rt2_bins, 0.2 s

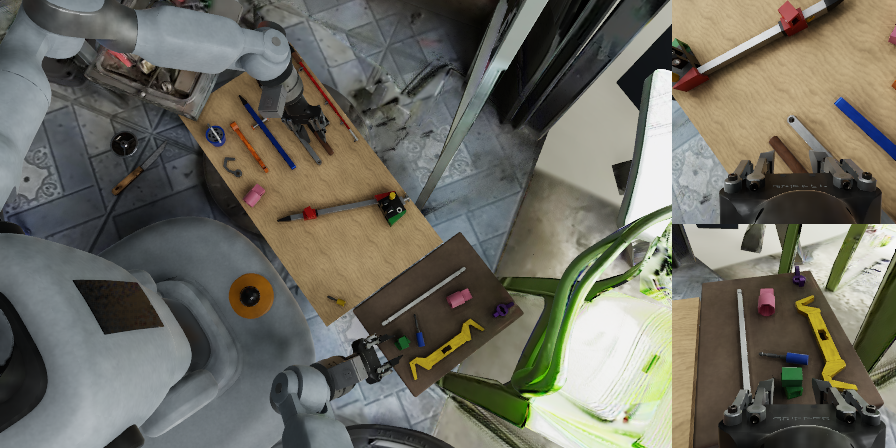R 381 -269 212, 69 -16 -71, -22 -98 1, 41. L 517 224 206, 11 -37 -92, -69 64 -34, 39. Camera 279 -181 1424, 13 17 -98, 81 -58 0

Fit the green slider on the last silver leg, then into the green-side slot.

0 128 128 128 128 128 128 149 125 137 127 129 140 155 156
